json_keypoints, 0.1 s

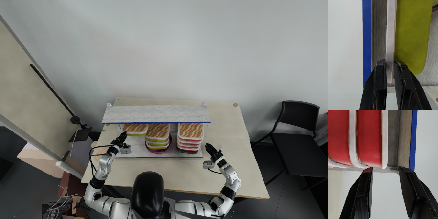R 311 -285 257, 86 51 2, -5 5 100, 29. L 358 181 298, 94 -34 -10, -10 0 -99, 9. Camera -78 -62 1016, 65 3 -76, 2 -100 -1
{"right": {"points": [208.2, -346.9, 254.5, 312.3, -286.4, 231.9, 309.9, -283.9, 281.1]}, "left": {"points": [245.2, 221.6, 310.0, 356.1, 181.2, 284.0, 359.1, 181.2, 312.8]}}

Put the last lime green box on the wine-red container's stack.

{"right": {"points": [208.3, -346.7, 254.6, 312.4, -286.2, 231.9, 309.9, -283.7, 281.2]}, "left": {"points": [250.7, 194.5, 307.1, 360.7, 150.6, 285.2, 362.7, 150.3, 305.1]}}
